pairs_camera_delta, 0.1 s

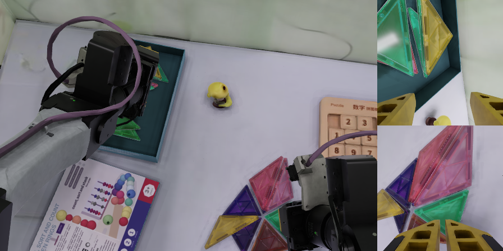R 164 143 750, -27 3 96, 96 -11 27, 5. L -76 -88 820, 28 -34 90, 29 -86 -42, 50. Camera 817, 0 -35 -94

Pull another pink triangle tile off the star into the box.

R: position x=-1 y=-28 z=+9 rotation rx=+17.2 ry=-10.3 rz=+14.0 grip=-1 | L: position x=+41 y=+29 z=-18 rotation rx=+3.2 ry=+7.0 rz=+20.9 grip=+1
